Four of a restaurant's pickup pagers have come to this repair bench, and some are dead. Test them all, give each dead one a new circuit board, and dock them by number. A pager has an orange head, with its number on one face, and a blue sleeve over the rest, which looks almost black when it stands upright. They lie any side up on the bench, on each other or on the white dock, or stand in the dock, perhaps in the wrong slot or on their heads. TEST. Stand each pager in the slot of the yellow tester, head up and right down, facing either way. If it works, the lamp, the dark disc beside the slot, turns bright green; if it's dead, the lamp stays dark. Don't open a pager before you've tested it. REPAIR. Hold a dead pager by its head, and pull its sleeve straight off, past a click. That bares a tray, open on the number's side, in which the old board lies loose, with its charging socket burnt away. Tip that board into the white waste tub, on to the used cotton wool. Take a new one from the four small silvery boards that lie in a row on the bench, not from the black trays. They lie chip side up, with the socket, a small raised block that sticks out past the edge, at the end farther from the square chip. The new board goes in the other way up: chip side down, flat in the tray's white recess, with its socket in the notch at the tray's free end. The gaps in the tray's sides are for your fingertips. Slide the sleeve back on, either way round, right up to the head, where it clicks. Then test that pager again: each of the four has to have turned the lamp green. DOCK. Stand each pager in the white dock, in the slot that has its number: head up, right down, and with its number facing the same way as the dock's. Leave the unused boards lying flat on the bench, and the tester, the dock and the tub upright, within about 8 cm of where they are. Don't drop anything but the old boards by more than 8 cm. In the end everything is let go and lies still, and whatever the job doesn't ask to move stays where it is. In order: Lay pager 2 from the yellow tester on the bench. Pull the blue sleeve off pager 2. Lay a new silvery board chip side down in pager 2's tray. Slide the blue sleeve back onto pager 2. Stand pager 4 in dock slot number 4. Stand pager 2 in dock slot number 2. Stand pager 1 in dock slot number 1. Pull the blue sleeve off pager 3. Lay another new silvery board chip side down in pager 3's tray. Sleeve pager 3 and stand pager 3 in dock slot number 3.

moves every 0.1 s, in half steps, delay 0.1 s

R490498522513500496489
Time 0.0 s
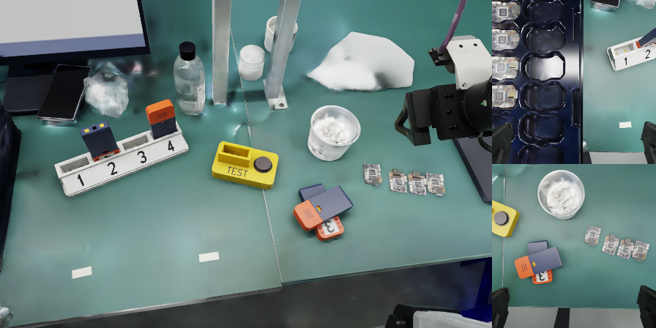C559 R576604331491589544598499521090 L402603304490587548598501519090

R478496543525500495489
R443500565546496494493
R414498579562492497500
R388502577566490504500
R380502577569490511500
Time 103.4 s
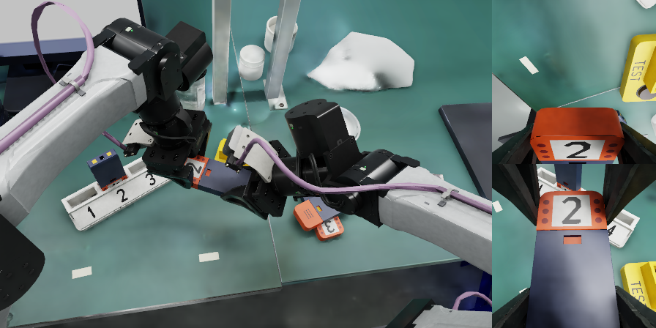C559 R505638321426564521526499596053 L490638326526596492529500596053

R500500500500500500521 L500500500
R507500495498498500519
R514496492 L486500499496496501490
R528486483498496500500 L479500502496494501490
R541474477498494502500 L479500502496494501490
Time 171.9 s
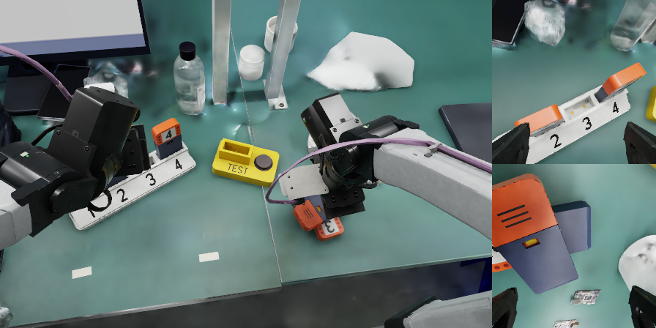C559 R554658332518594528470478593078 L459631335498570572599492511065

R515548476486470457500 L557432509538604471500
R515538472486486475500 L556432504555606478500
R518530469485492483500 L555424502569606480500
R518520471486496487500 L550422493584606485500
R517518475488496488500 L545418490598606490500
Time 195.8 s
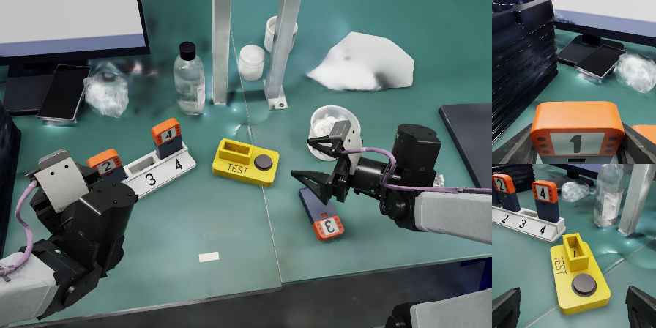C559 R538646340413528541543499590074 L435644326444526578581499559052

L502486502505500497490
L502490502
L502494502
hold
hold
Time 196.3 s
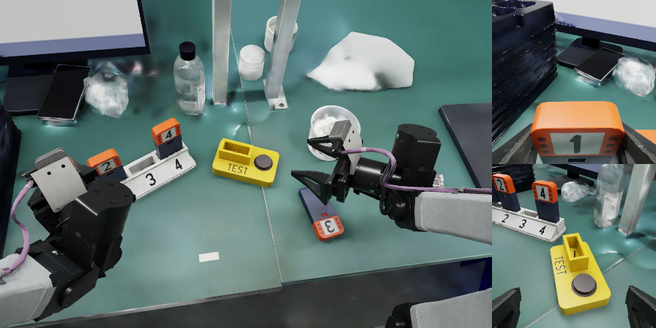C559 R538646340413528541543499590074 L434643326444525579581497559052

hold
L500500502502498498490
L500500502505498497490
L500502502505496495490
L499506504505496495490
L500516502500496500490
L500522502497498504490
L500530502493498507490
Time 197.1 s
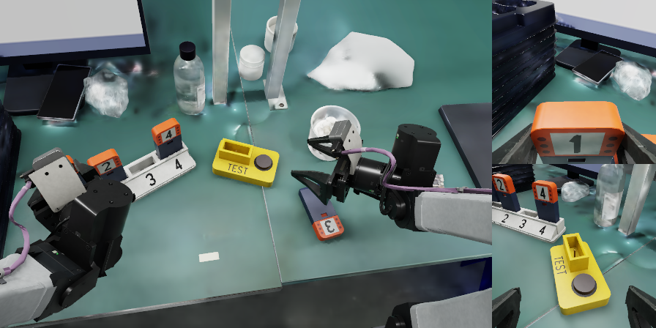C559 R538646340413528541543499590074 L435643326444525579580493559052

L498530500490500508490
L496532497490498508490
L496534497488500508490
L497542495486500512490
L495548495484500511490
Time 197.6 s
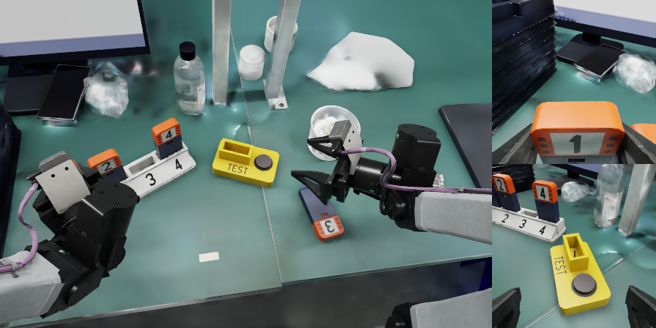C559 R538646340413528541543499590074 L435646326443526578580496560052

L497552495483500513490
L497556495481500515490
L498544498486502512490
L500530500490502508490
L502516502495502507490
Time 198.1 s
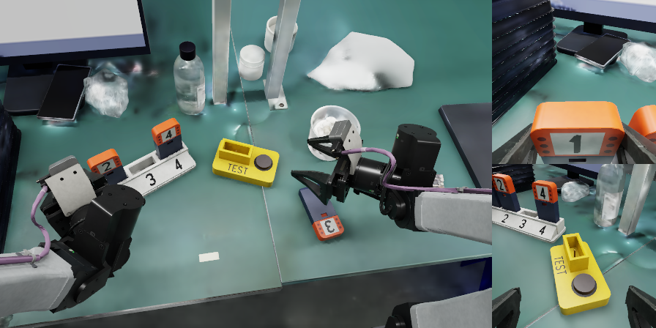C559 R538646340413528541543499590074 L435652327443528577580500560052

L501508504499502504490
L500508502
L498512500495500505490
L498512498495500505490
L498512498495500505490
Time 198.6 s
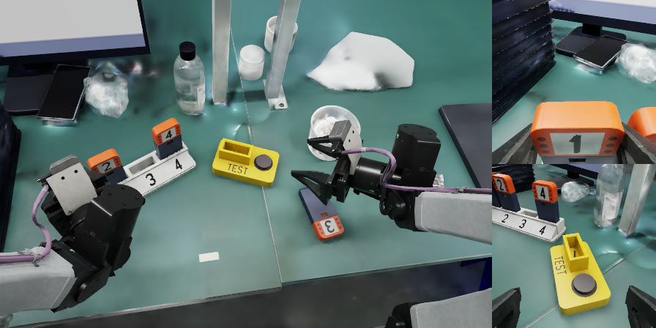C559 R538646340413528541543499590074 L435652327443527578581499559052

L498512498495500505490
L498512498495500505490
L498512498495500505490
L498510498
L498504498
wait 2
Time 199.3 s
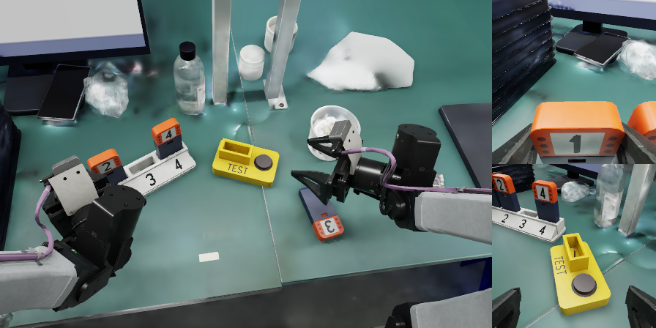C559 R538646340413528541543499590074 L435653327443528577581501559052

hold
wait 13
R513528498479518492505 L500502500500500500514
R527556495456534486505 L500500500500500500507
R547586476428558472500 L500502490500498500506
R562602461410574461500 L503504482500496498500
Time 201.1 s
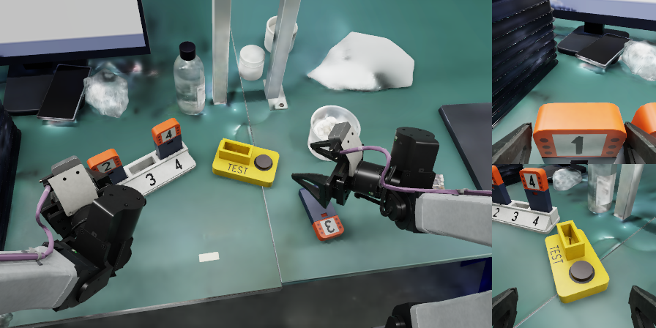C559 R541650340419537546552508585078 L435653327442527577580502560061

R568592454412580451500 L511502465
R572584452417580444500 L515500450499498496500
R574564465435576435500 L529498444481518494500
R575544479450570430500 L539500446467536494500
R554530494471554438500 L542498451451558489500
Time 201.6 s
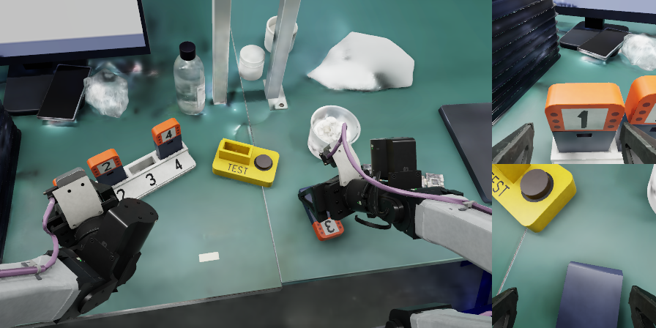C559 R550665333458579545586518549078 L438652321444529577581505558059

R534524504485538448500 L549504456440574485500
R510520502491518470500 L554494461441584479500
R493512503496504487500 L560486464448588476500
R490496508 L564476475462590477500
R490490512 L574460487474592475500
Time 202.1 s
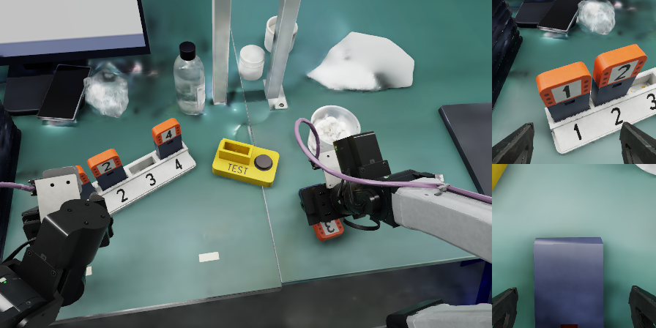C559 R553671331485591538594502534078 L443646314478554582597505523059

R489486514 L580438505493592472500
R489486514 L585420516509592471500
R489486514 L585410524525594474500
R491486515 L586402528537596476500
R492488513 L586392539553598477500
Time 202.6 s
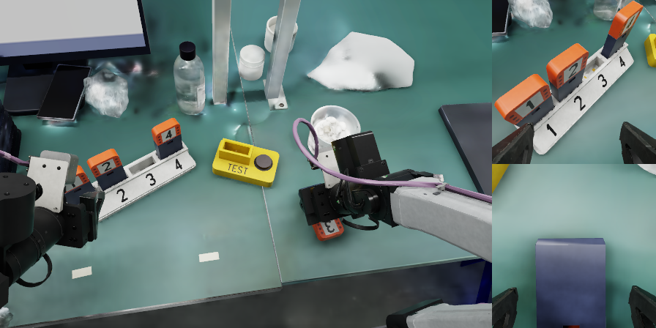C559 R552670331485591538594501535078 L448640316519560578598493481059

R497494507 L585386544563600481500
L581392548572602485500
L577392547579604488500
L567414557567588488500
L555436565553570490500
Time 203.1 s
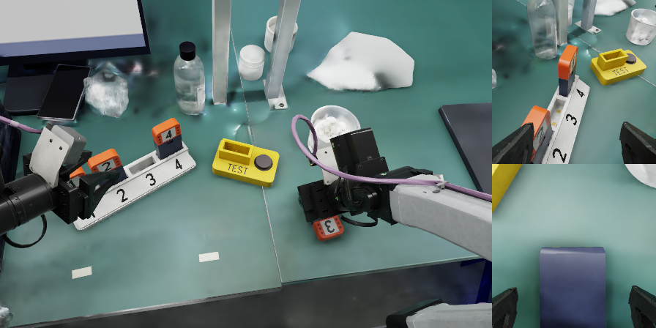C559 R552669332485591539594501535078 L455634326559541570578494437059

L544448557534546490500
L530458546522526492500
L522456522518518493500
L519456508516514493500
L518460499514514492500
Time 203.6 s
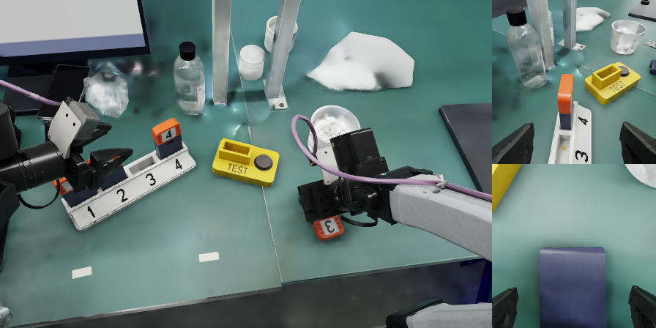C559 R552669332485591539594501535078 L459634337570534562567499425059

L519460497514514492500
L517460497514514492500
L517462497514514492500
L514464499511514494500
L513472498509510496500
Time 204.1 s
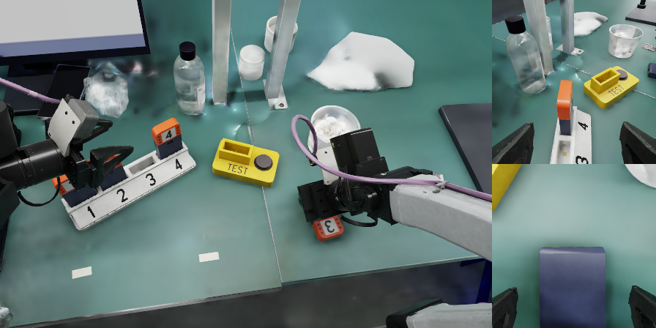C559 R552669332485591539594501535078 L460632337572531562565500424059

L509484498505506497500
L505496495
L501502496
L498504498
L498504498
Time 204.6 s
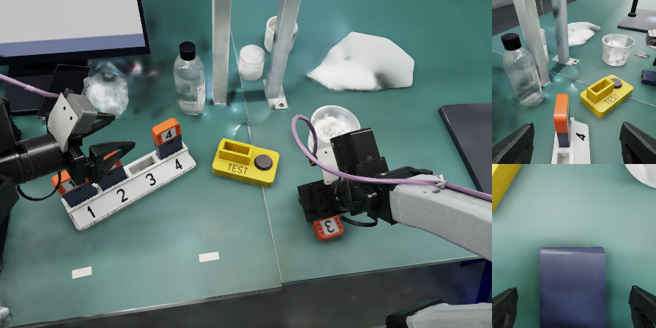C559 R552669332485591539594501535078 L461628337575527560562502421059

L498504498
L498504498
L498504498
L498504498
L498504498
L498504498
L498504498
L498504498
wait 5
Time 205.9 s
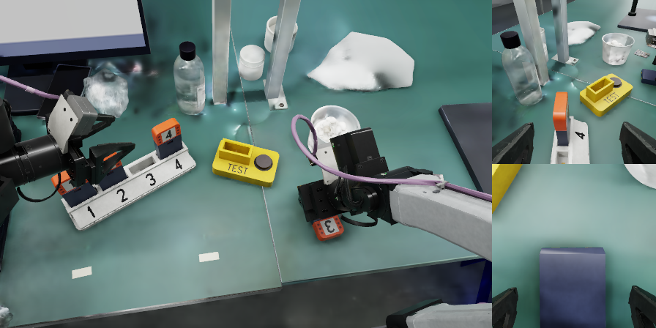C559 R552669332484591540594501535078 L461629337575527560562502422059

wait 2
R497502506
R494504511504500501500
R493510517
R490514522506500503500
R492522519
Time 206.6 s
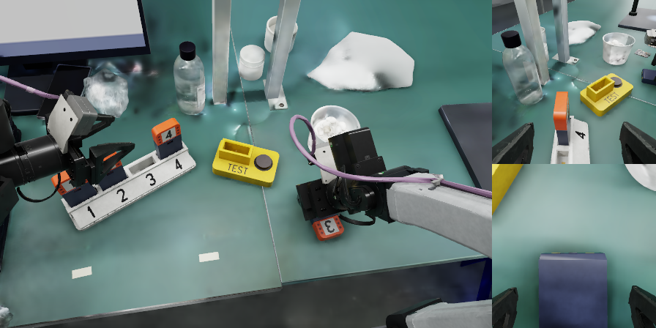C559 R551671334484590540594501535078 L461629337575528560562502422059

R493526517502500500500
R497524507500500500500
R500522500496500499500
R500512498
R503508496
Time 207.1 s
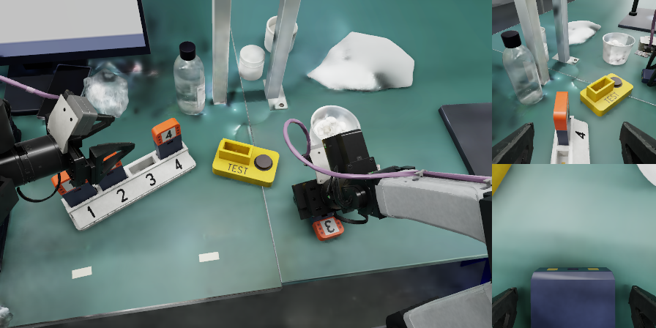C559 R551675336485591539594501535078 L461629337575528560562502422059

hold
hold
hold
R501502496
R501502496
R501502496
R503502496
R501502496
R501502496
R501502496
R503502496
R503502496
R501502496
R501502496
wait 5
R500500500500500500460
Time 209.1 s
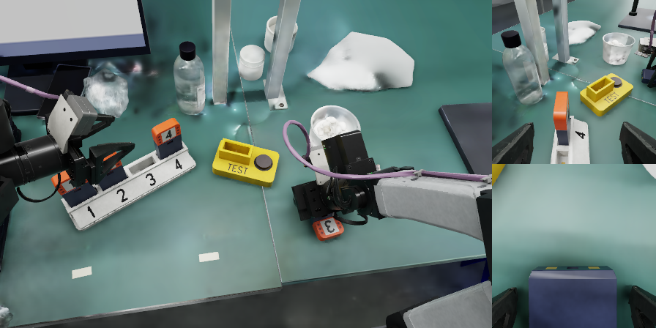C559 R551676335485591539594501535078 L461629337575528560562502422059

R500498500500500500460
R500500500500500500460
R500500500500500500460
R500496488494494497460
R500494476489490496460
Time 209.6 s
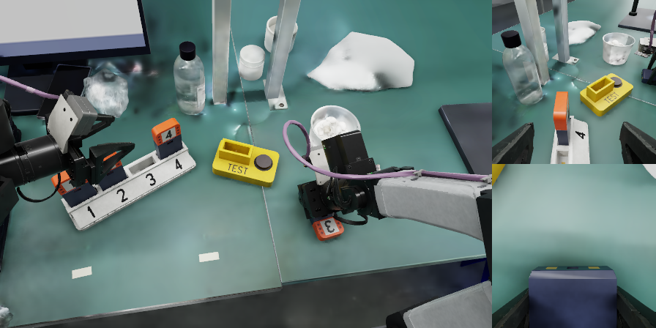C559 R551676335485591539594501535053 L461629337575528560562502422059

R489480451483458493490
R474464432479426490490
R448448431487390495490
R426436441499366504490
R414442451510356512490
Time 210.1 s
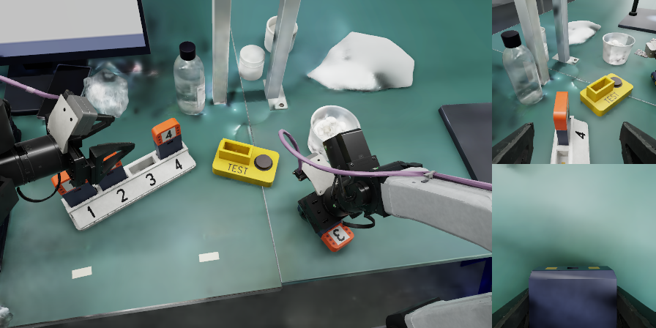C559 R547672326477595522572502569053 L461629337575528560562502422059

R409454452517354519490
R418478462517380519490
R426496474517406519490
R448516486510446514490
R465524500506474509490
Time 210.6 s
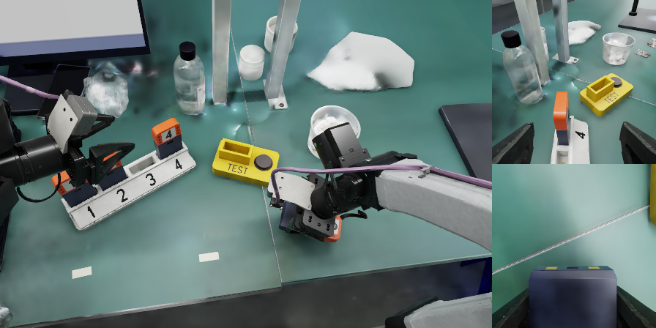C559 R535670319461592506514500599053 L461629337575528560562502422059

R479524504503490507490
R484526499501494506490
R487520495499494504490
R489516494497494504490
R489508494497496504490
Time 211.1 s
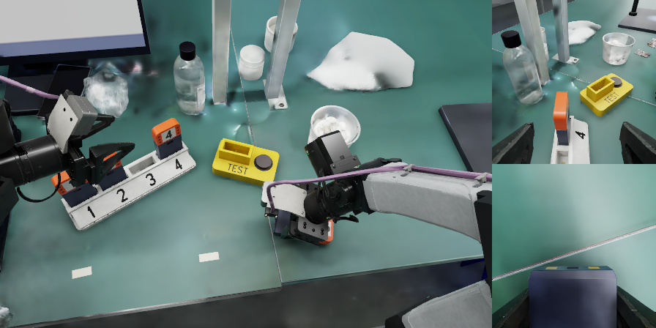C559 R534675319460592505512500599053 L461629337575528560562502422059

R491506494497496504490
R491502494497496504490
R491500494497496504490
R491500494497496504490
R491500494497496504490
R491502494497496504490
R491500494497496504490
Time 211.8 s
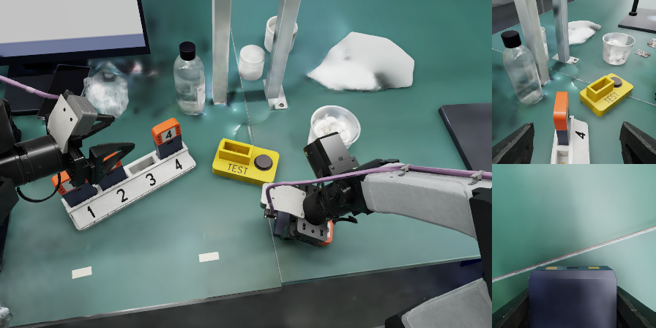C559 R534676318460592505511500599053 L461629337575528560562502422059

R493500497
R494498499
R496498501
R498498502
R497498504
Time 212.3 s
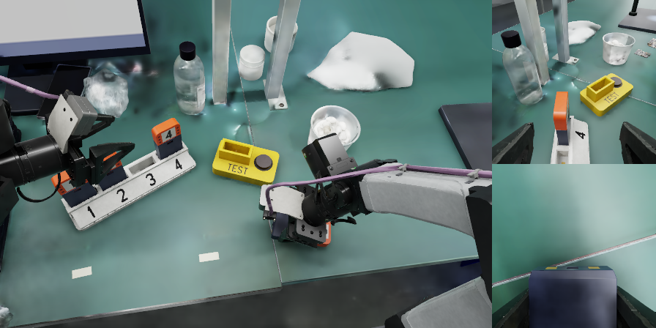C559 R533676317459591503510501599053 L461629337575528560562502422059

R499498504
R499498504
R499498504
R499498504
R499498504
R499498504
R499498504
R499498504
R499498504
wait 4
R500500500500500500524 L509488504505492497500
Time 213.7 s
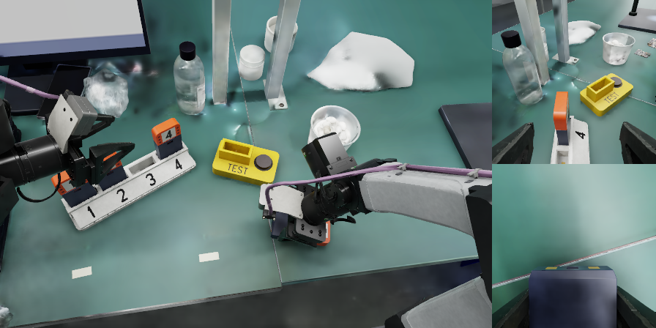C559 R533676318459591503510501600053 L461629337575528560562502422059

R500500498500500500524 L521474508511482496500
R507496495498498500521 L553462498523480488500
R512492488 L581448489536482482500
R522476480492506499500 L592472477537488478500
R532460471486516499500 L586494473533492476500
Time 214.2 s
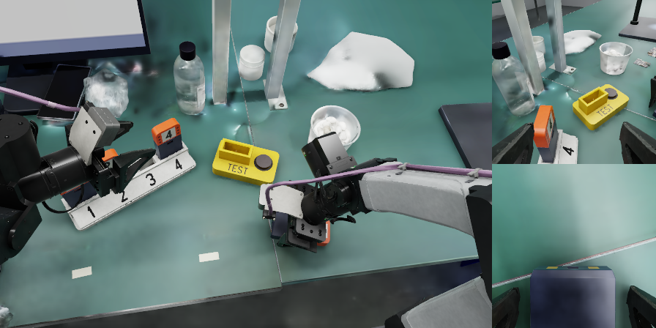C559 R533675317459591502509501600075 L472628333574521564565504424059

R537446476473552503500 L569522480527494477500
R536440480460584505500 L557542486521494475500
R531450486446612506500 L547558486514496482500
R527458487438626507500 L546566484508498487500
R527468489435630508500 L533564486501500494500
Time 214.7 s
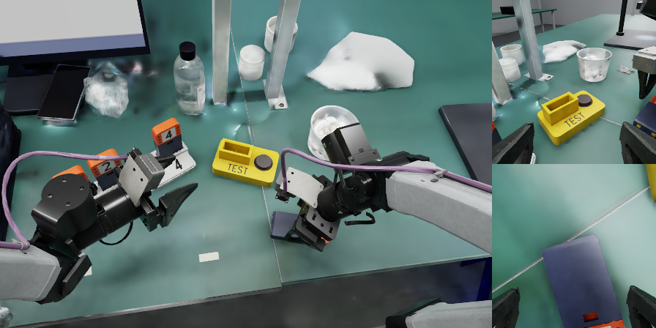C559 R538665317457590505544516588075 L488642326577511563563503423059

R529472487435632510500 L522562490496502501500
R529476489437632511500 L509536498
R528478491439632511500 L502516502
R527482495439630511500 L502506502
R529486495439630511500 L502506502
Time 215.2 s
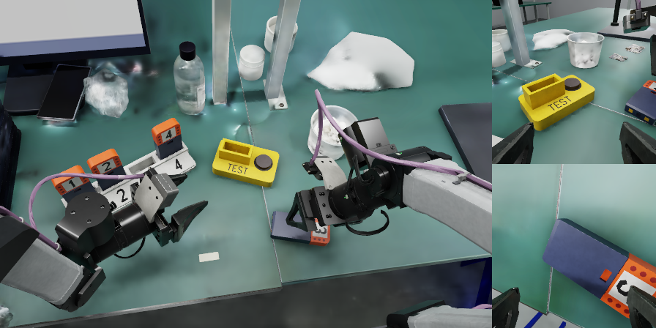C559 R542661316456590505588542523075 L491651323578513561562501421059

R529490497441630511500 L502508502
R529494497441630511500 L502510502
R529498497443630514500 L502510502
R531506496441630513500 L502504502
R530516491441630513500
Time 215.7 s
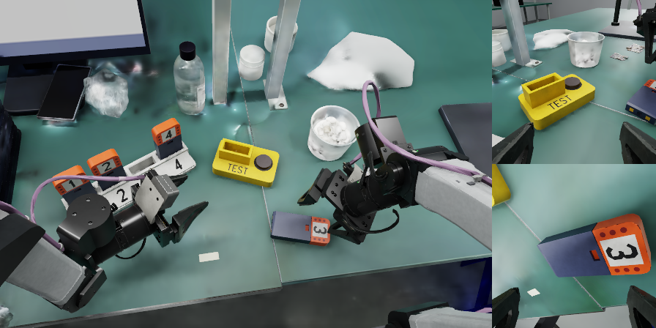C559 R546660317455589509571542443075 L491652323578513562562501422059

R530524489439630513500
R530532493444624514500
R530534502450620515500
R531540498461592511500
R530544491470566507500
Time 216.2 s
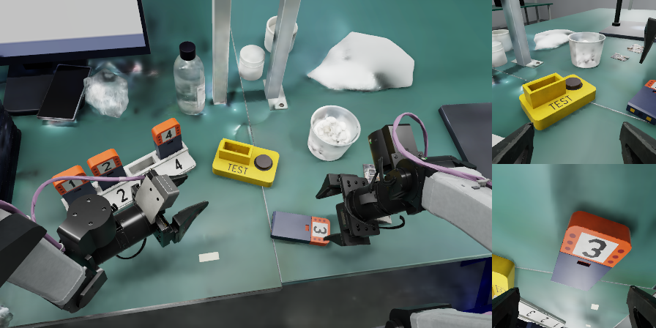C559 R551663318455588513509519402075 L491652323577512562562501422059

R523538484480536500500
R519532475486514497500
R514522478491506496500
R512518480493504495500
R512516482493504495500
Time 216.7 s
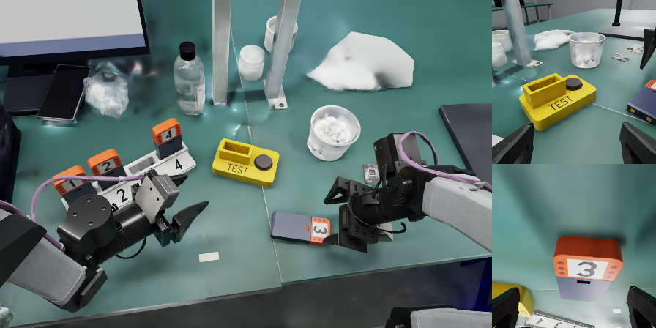C559 R553667317455588514491511401075 L491652324577512562562501422059

R512516482493504495500
R512516480493504495500
R512516480493504495500
R511514484493504495500
R510508492497504495500
R507504495
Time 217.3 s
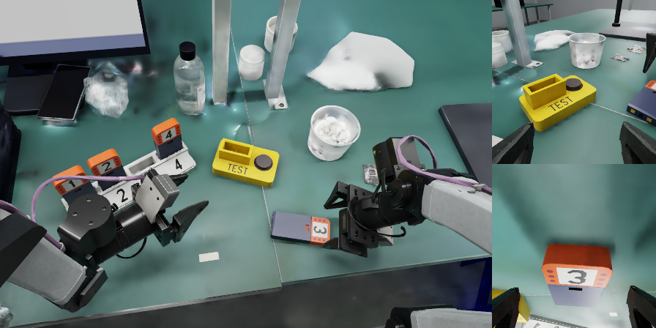C559 R554669315456589512491509401075 L491652324577512562562501422059

R505504495
hold
hold
hold
hold
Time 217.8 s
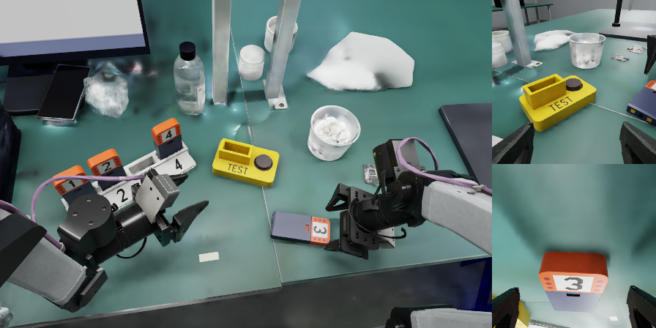C559 R555670315458590512489508401075 L491652324577512562562501422059

hold
hold
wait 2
R495502503500500502500
R489504506499502504500
R484512509497502504500
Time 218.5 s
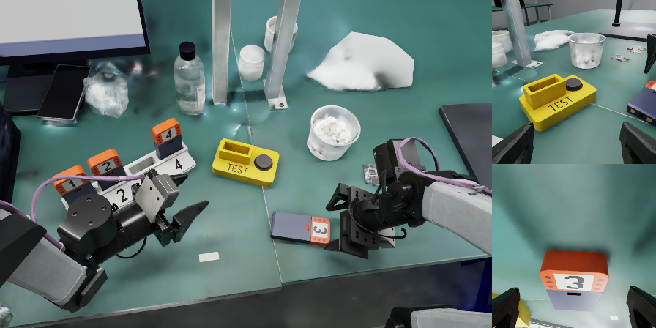C559 R555669315458590512489508401075 L491652324577512562562501422059

R480522510495502503500
R480532508491500502500
R479534504492498500500
R482528501492496500500
R482522497494496501500
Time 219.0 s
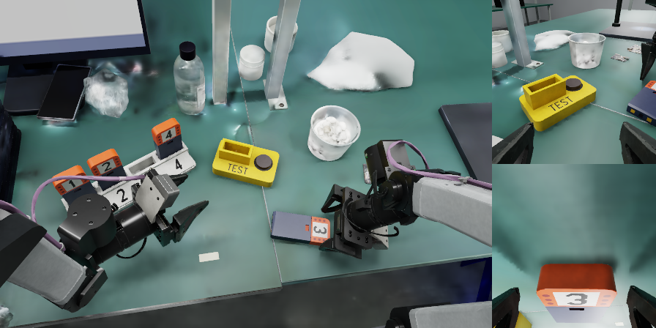C559 R553674316458590509487504401075 L491652324577512562562501422059

R488514498496496501500
R490510498
R492508499
R492506499
R493508497
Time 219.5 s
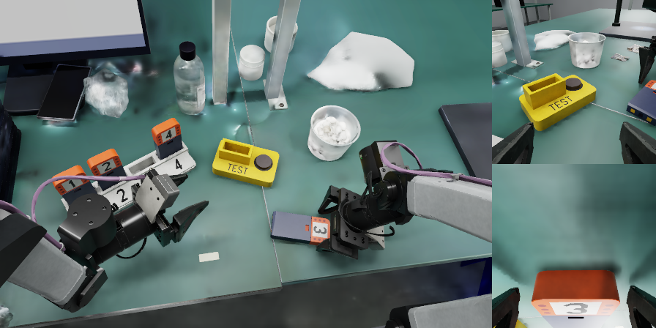C559 R552675316458590508487503401075 L491652324577512562562501422059

R493506497
R493506497
R494502499
R496500499
hold
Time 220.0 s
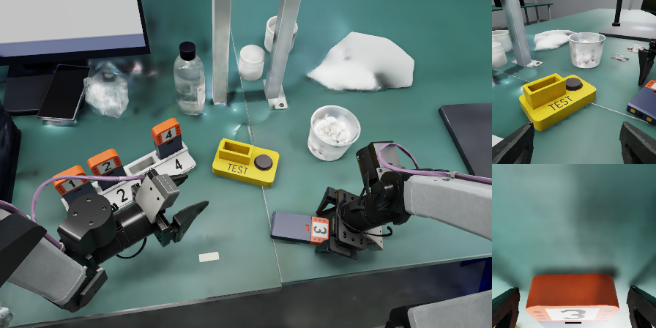C559 R551676315458590506489502401075 L491652324577512562562501422059

hold
R500500500500500500460 L492502478495514503500
R502500500500500500460 L483504458491528506500
R502500498500500500460 L457486427487544506500
R502500498498500500460 L429466403483556503500
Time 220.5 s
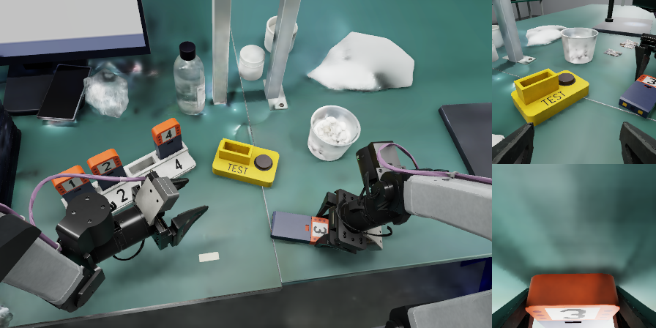C559 R551676315457590506489502401053 L490652321581516557557500418059

R504492489495498495460 L414444419492542499500
R508484479492494490460 L412436437499528496500
R509460494505472474490 L434454461503510496500
R513436508520452459490 L451470481504498499500
R499408549547428444490 L478492488
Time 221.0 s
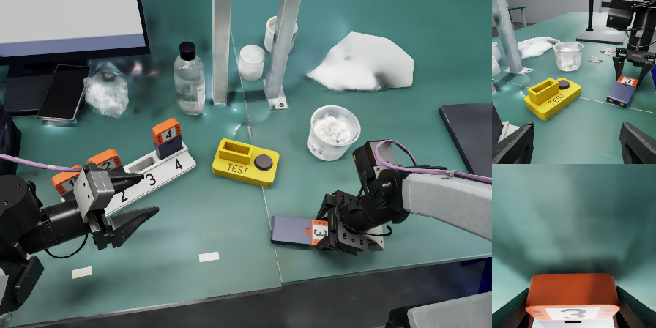C559 R551674314462592502496501400053 L473638315587512548548502412059

R492394578567412437490 L488502488
R476386593578408431490 L492506488
R471382598584412430490 L494504489
R462372607591420428490 L494504489
R456358618597426427490 L494502489
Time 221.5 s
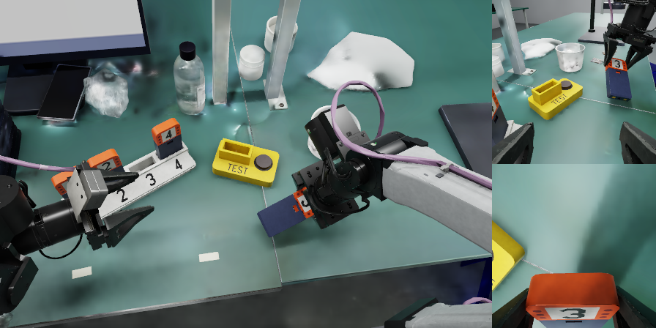C559 R542657324487596525555528421053 L472637314587512548549502413059

R443342630608438425490 L496502491
R433332638614450424490 L497500493
R430340633614470424490
R430342625614486426490
R433372609598502435490
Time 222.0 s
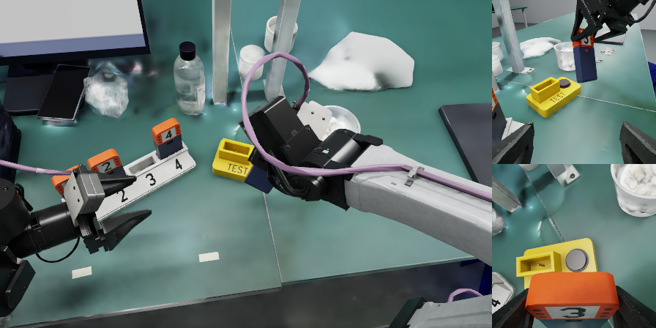C559 R526638341502571571593524473053 L471637313587512548548502412059

R433392595583514446490
R442432572556516472490
R450464552534512490490
R472476531522510504490
R482478519517510509490
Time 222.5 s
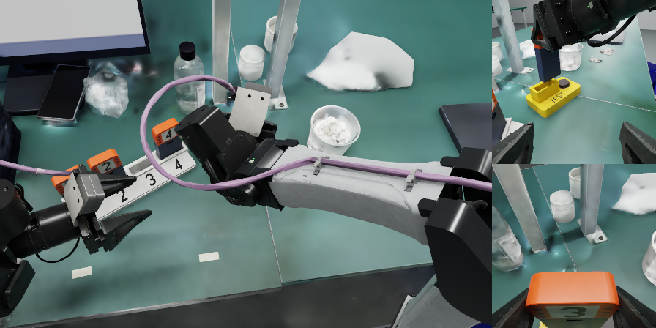C559 R511636353514545588599502484053 L471637313587512548548502412059

R490478512514510511490
R492482511514510511490
R494480511515510509490
R498480512513510507490
R500474512515510507490
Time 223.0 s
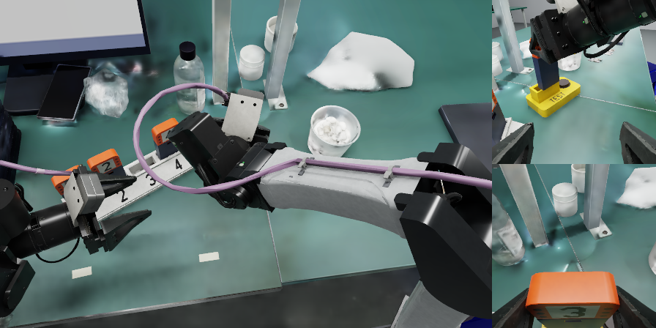C559 R510640353514546588599501484053 L471637313587512548548502412059

R500474512513508507490
R498474512513508507490
R498474512513508507490
R500474512513508507490
R500474512513508507490
R498474512513508507490
R498476510511506506490
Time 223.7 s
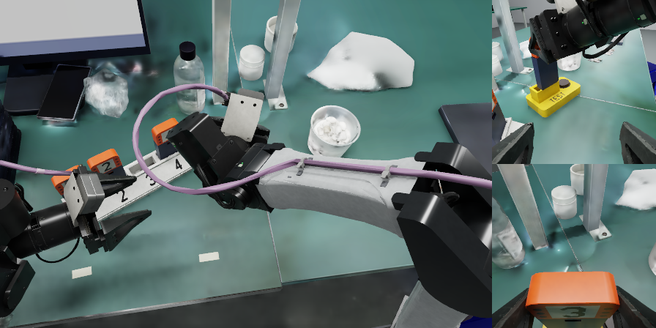C559 R510640354515544589598502482053 L471637313587512548548502412059

R499478508507504503490
R499484504506502503490
R500490502
R500496500
R500498500
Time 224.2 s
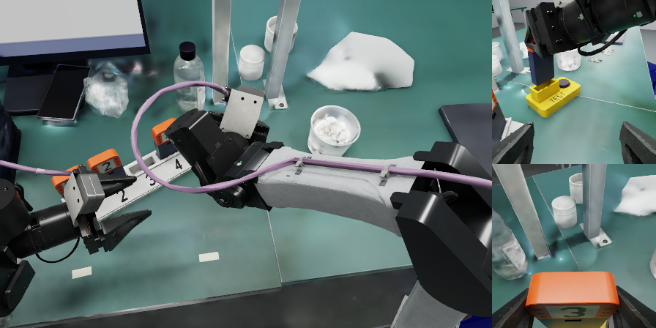C559 R509637355516540590598505480053 L471637313587512548548502412059

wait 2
R502500498500502500490
hold
R504502499502504502490
R506504499
R504508499
R504512499498504500490
